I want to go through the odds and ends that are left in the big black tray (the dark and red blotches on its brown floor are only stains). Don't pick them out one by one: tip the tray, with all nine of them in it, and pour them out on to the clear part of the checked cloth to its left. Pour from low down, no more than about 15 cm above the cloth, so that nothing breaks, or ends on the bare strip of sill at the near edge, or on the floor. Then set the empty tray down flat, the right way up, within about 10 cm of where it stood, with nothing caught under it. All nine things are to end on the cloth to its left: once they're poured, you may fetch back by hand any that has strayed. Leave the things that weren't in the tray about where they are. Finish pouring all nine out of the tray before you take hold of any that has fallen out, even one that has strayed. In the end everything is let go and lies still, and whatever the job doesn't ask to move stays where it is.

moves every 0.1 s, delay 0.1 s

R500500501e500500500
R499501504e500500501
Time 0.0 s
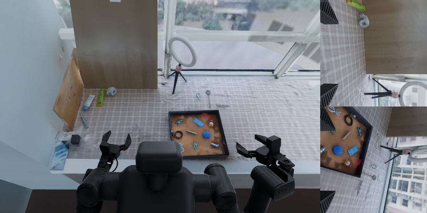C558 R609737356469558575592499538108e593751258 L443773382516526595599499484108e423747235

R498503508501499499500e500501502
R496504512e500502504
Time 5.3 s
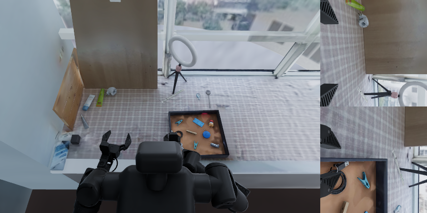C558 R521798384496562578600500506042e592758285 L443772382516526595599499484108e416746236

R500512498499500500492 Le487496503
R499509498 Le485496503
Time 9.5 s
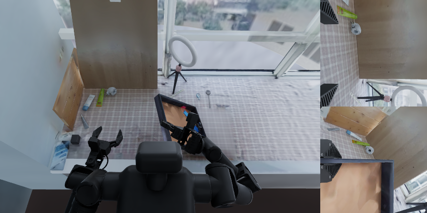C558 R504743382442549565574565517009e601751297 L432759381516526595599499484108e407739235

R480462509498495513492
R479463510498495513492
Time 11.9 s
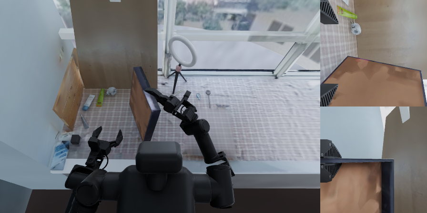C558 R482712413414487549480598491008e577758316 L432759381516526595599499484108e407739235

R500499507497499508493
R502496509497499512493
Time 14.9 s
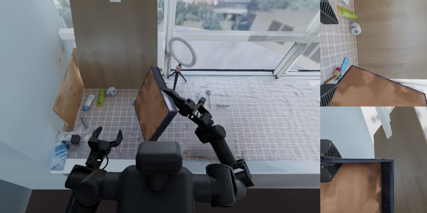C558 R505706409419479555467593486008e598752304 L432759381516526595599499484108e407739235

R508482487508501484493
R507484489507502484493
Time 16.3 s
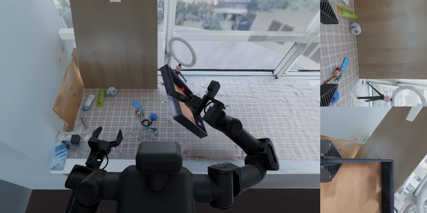C558 R513697398432536564553585509008e616724321 L432759381516526595599499484108e407739235

R502488497505501486493
R501489498505501489493
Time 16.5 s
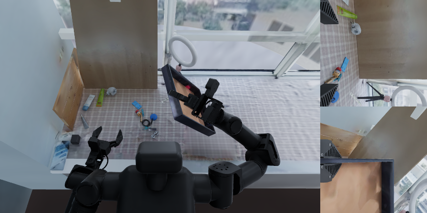C558 R514696397439544566565575511008e616718326 L432759381516526595599499484108e407739235

R500492499503501494493
R499493500
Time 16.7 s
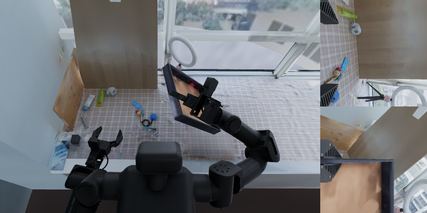C558 R515695396443546568571570512008e615716329 L432759381516526595599499484108e407739235

R499495500
R500496501
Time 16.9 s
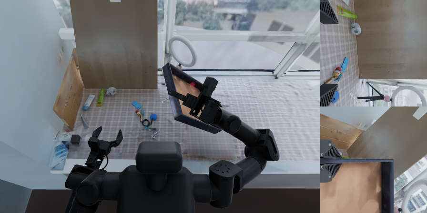C558 R514694396443547568571569512008e614715330 L432759381516526595599499484108e407739235

R500497501
R500497501
R500497501
R500497501
R500498502e501501499
R500503505e500504498
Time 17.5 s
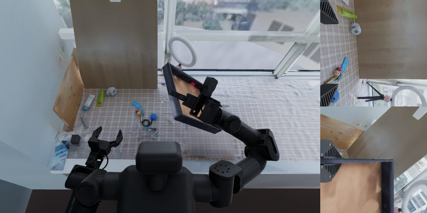C558 R514694396443547568571569512008e614715330 L432759381516526595599499484108e407739235

R501510508502501499493e498508498
R501519512501502498493e497512497
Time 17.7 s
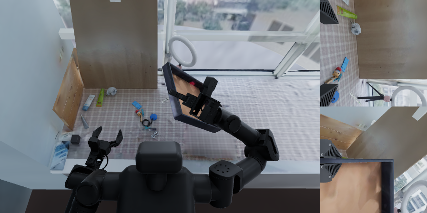C558 R515695398444546569572569513008e614716330 L432759381516526595599499484108e407739235

R500526514501503497493e495515497
R501533515501503497493e494519495
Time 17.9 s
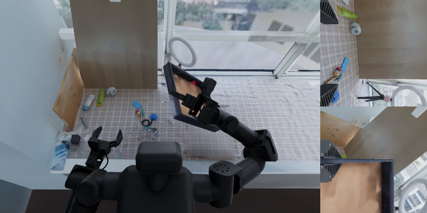C558 R515697400445546570573568513008e614717329 L432759381516526595599499484108e407739235

R501539515500503496493e493521493
R502546515500504494493e492523492
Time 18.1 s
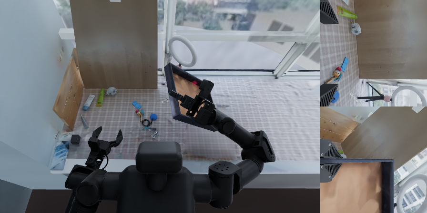C558 R515705404449546573575565512008e612722328 L432759381516526595599499484108e407739235

R501551513500504493493e491525490
R501556510500504492493e490527487
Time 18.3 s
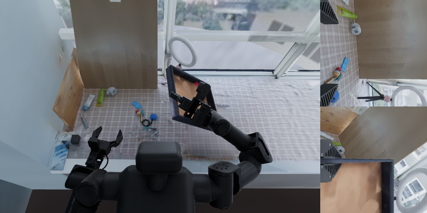C558 R516714408454547575579561510008e610727326 L432759381516526595599499484108e407739235

R502561506500503491493e490528484
R502564502499503491493e490528481
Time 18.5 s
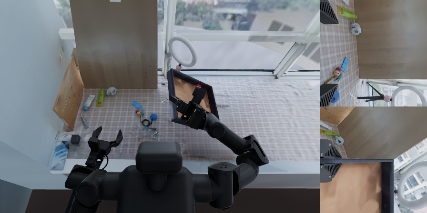C558 R517725410460549577583555508008e608732324 L432759381516526595599499484108e407739235

R502567497498503490493e489527479
R502567492499502489493e489526476
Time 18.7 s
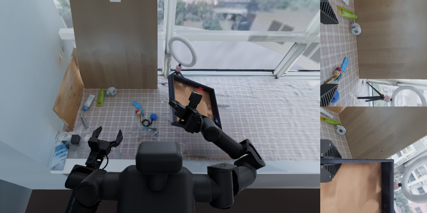C558 R518734411464551578586551506008e607737321 L432759381516526595599499484108e407739235

R502567487499502488493e489525474
R502566482498502488493e488524473
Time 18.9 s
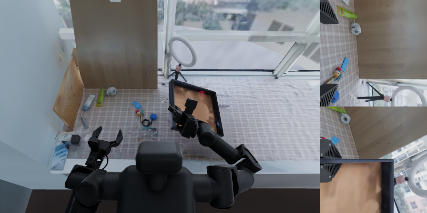C558 R519747410470553579590543505008e605742316 L432759381516526595599499484108e407739235

R501564478498500488493e488522471
R501560475498500488493e489519470
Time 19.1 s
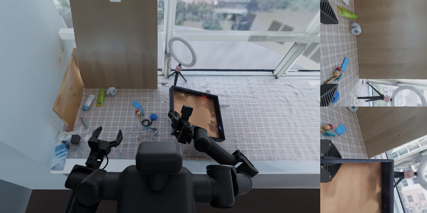C558 R520763407478556580594533503008e602748309 L432759381516526595599499484108e407739235

R502556472498500488493e489516470
R501550470498499488493e489514471
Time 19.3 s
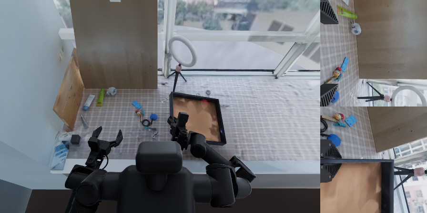C558 R520775402483558580597524503008e599751303 L432759381516526595599499484108e407739235

R501545469497499489493e490512472
R501539471498499490493e491509474
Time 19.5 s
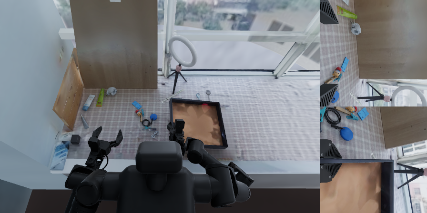C558 R521782398487559579598517504008e598753299 L432759381516526595599499484108e407739235

R501534473498499491493e493507476
R501528475498499492493e494505479
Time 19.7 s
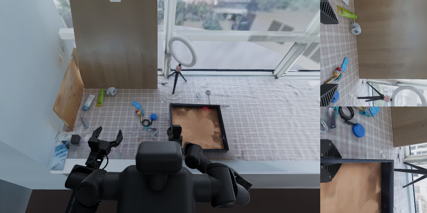C558 R521790393491561579599510504009e596755294 L432759381516526595599499484108e407739235

R500521479499499494493e495504482
R500515484499499496493e497502487
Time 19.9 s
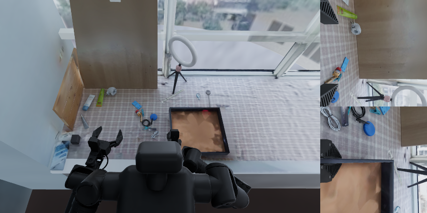C558 R521796387494562578600503505009e594757289 L432759381516526595599499484108e407739235

R500509490e498501492
R501503496e499501496
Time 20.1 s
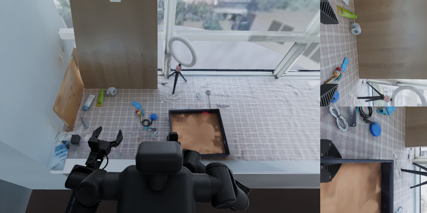C558 R521799384495563577600501506009e593757287 L432759381516526595599499484108e407739235

R502501499
hold
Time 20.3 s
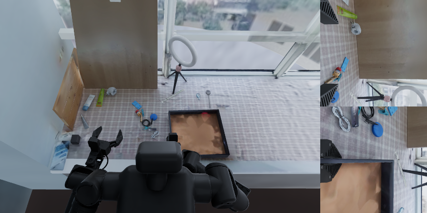C558 R521799384495563577600501506009e593757286 L432759381516526595599499484108e407739235

hold
hold
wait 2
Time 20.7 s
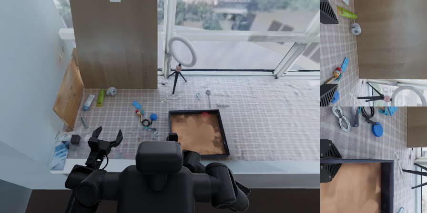C558 R521799384495563577600501506009e593757286 L432759381516526595599499484108e407739235

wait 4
R500504500
R500508500
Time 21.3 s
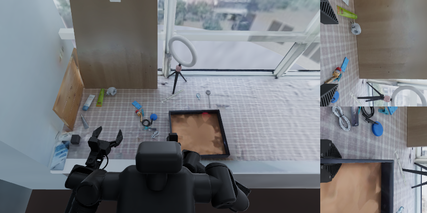C558 R521800384495563577600500506009e593757286 L432759381516526595599499484108e407739235

R499511498
R498510498
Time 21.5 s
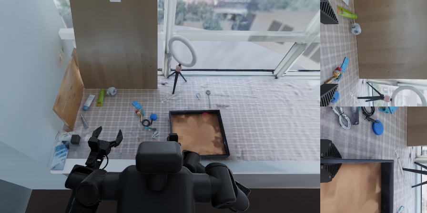C558 R522801384496563578600500506009e593757286 L432759381516526595599499484108e407739235

R498508499
R497506498
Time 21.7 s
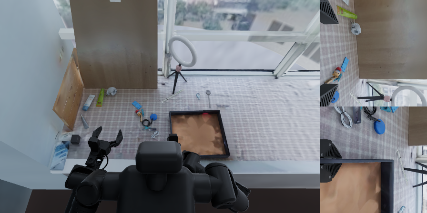C558 R522802384496563578600500505008e593757285 L432759381516526595599499484108e407739235

R497505498499500500527
R497504497499499500527
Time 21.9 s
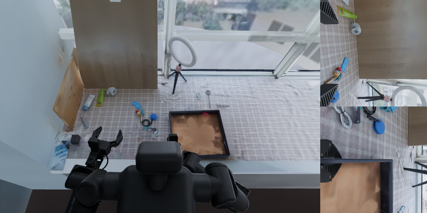C558 R522803385496562578600500505010e593757285 L432759381516526595599499484108e407739235

R497503496499499500521
R497501496499499500508
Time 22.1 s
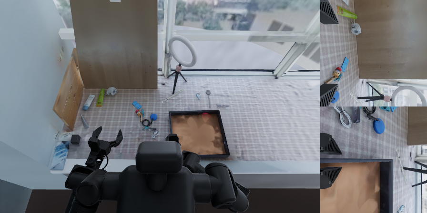C558 R522803385496562578600500505026e593757285 L432759381516526595599499484108e407739235

R496491496
R496481496
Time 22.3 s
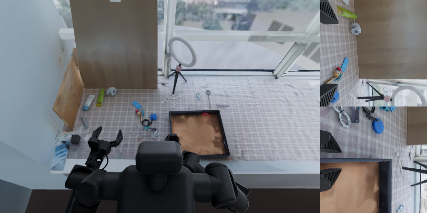C558 R522801384497562578600499505033e593757285 L432759381516526595599499484108e407739235

R497467499
R497460499
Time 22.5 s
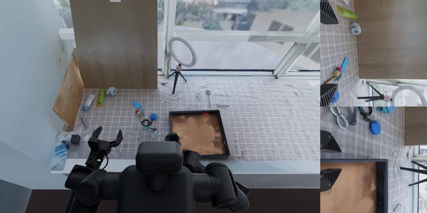C558 R522798384497562578600499505033e593757286 L432759381516526595599499484108e407739235

R496463500
R495471500
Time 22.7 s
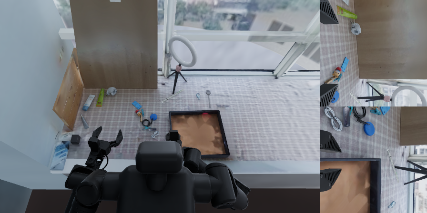C558 R522788384497562578600499505033e593757289 L432759381516526595599499484108e407739235

R496487499
R496498499
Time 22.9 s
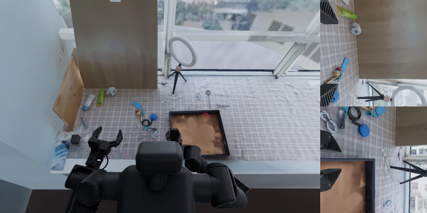C558 R522782384497562578600499505033e592758290 L432759381516526595599499484108e407739235

R496504497
R496504497
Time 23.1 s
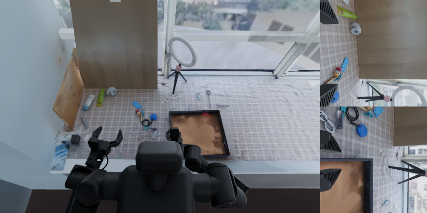C558 R522782385497562579600499505033e592758291 L432759381516526595599499484108e407739235

R496504497
R496504497
R497503497
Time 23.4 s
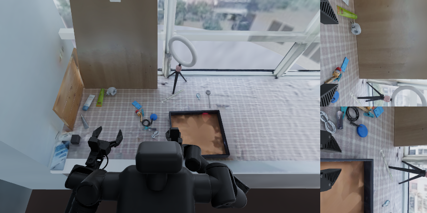C558 R522782384497562578600499505033e592758290 L432759381516526595599499484108e407739235

R498502498
R498501499
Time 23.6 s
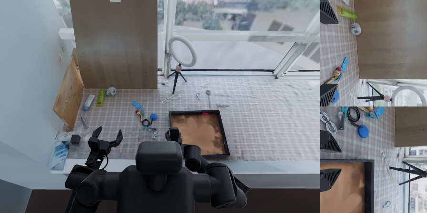C558 R522782384496562578600499505033e592758290 L432759381516526595599499484108e407739235

R498501499
hold
hold
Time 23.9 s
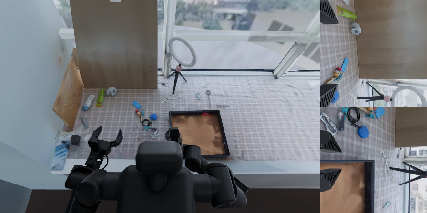C558 R521782384496562578600500505033e592758291 L432759381516526595599499484108e407739235

hold
hold
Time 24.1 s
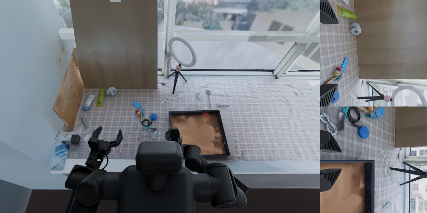C558 R521782384496563578600500506033e592758291 L432759381516526595599499484108e407739235

hold
hold
